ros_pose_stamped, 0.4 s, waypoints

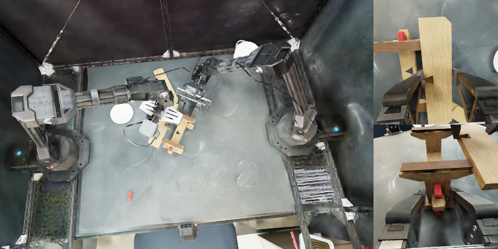R 92 -33 51, -82 48 -32, 50 87 1, 34. L 54 57 108, -21 14 -97, 48 88 2, 45. Camera -222 -22 923, 31 -2 -95, -10 -99 -2
right_pose: {position: {x: 0.0921, y: -0.0335, z: 0.0505}, orientation: {x: -0.206, y: -0.784, z: -0.155, w: 0.564}}
right_gripper: {position: 0.0338}
left_pose: {position: {x: 0.0538, y: 0.0570, z: 0.1078}, orientation: {x: -0.245, y: -0.961, z: -0.043, w: 0.120}}
left_gripper: {position: 0.0452}

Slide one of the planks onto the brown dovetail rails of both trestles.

right_gripper: {position: 0.0000}
left_pose: {position: {x: 0.0499, y: 0.0495, z: 0.1064}, orientation: {x: -0.251, y: -0.960, z: -0.038, w: 0.120}}
left_gripper: {position: 0.0000}
